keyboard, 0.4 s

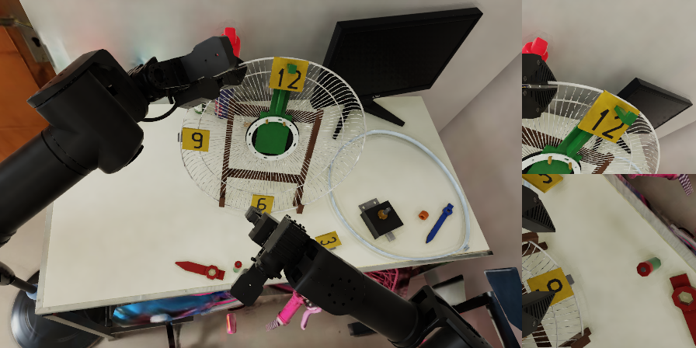R 139 788 289, 13 87 47, -84 -15 52, 73. L 31 529 513, 53 47 70, 43 57 -70, 3. Camera 893, 13 87 47, 99 -14 0

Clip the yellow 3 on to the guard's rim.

R> d20 r9 s19 k4 e14 j6 L> x3
